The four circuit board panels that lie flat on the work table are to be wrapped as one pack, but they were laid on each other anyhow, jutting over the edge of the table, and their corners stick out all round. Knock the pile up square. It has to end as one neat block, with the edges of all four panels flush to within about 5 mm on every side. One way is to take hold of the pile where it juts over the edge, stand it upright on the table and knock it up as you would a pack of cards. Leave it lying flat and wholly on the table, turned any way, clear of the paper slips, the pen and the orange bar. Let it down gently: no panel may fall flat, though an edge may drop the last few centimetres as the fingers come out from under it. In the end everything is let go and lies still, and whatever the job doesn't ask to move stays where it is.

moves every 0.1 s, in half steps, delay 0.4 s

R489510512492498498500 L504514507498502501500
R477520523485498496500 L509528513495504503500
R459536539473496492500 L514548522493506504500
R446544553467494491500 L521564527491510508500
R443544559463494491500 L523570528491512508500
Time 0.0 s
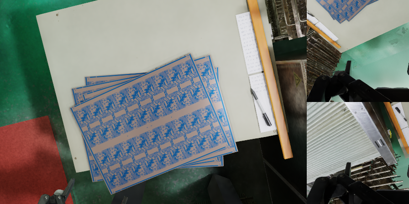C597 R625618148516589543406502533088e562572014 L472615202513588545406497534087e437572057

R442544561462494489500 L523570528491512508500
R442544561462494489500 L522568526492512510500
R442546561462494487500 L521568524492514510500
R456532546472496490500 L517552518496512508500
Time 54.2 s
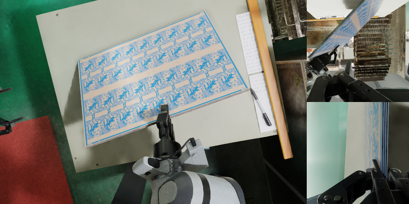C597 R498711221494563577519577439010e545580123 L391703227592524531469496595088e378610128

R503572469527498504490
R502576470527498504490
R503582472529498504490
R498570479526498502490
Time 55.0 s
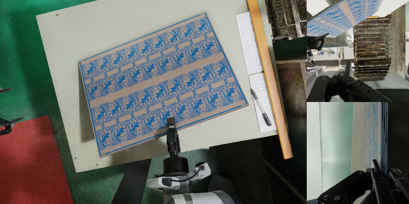C597 R502728209491542590512591459010e537590124 L391703227592524531469496595088e378610128

R493568490523498502514
R492548498516498499512
R489532502509498496512
R487520506508498494500
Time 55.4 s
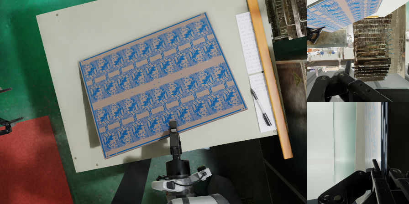C597 R503736206490532594508595469010e532598125 L391703227592524531469496595088e378610128

R488516508508498494500
R493518504507498496500
R499518503506500494500
R502514503504500495500
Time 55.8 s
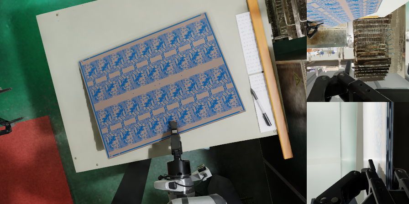C597 R503740205489528595507596473022e529605126 L391703227592524531469496595088e378610128

R502506503
R503498505
R503494505
R507512496489500495513
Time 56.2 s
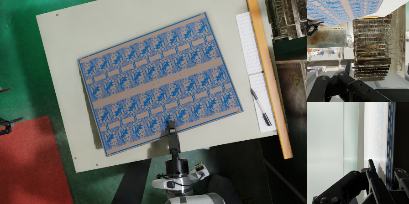C597 R502742205489526596508596475022e529607126 L391703227592524531469496595088e378610128

R509526489481502493513
R512538485474502491510
R513538484476502492500
R512536482475502495505
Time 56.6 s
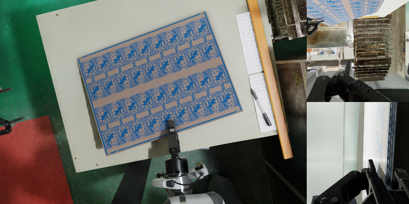C597 R501743206488525596509597476024e529609126 L391703227592524531469496595088e378610128

R514534481475502495505
R514532478475502495505
R515532476475502495500
R515530476475502495500
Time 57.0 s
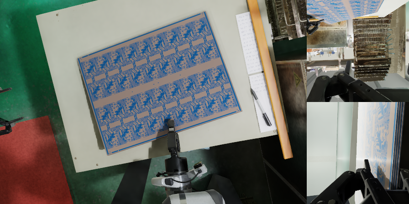C597 R502747205489533594513594469038e529609127 L391703227592524531469496595088e378610128

R516530473475502495500
R516528473475502495500
R516522473479502494500
R516516473483502497500
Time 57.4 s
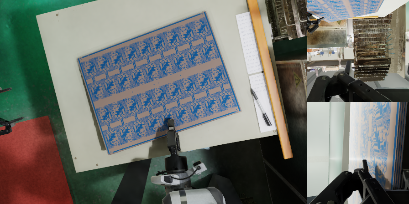C597 R502750205490539592515592463041e530609128 L391703227592524531469496595088e378610128

R514512474486502497500
R514512474486502497500
R514512474486502497500
R515512476487502499500
